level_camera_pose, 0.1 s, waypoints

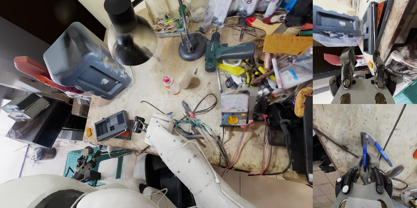R -252 680 69, -33 93 14, 31 -3 95, 11. L -603 619 -42, 30 30 90, 11 93 -35, 49. Camera 723, -37 90 25, 92 38 0
R437670267467593514531497595011 L349655239530530590511593465049

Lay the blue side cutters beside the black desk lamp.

R431671273467593512527497596000 L349655239530530590511593465050
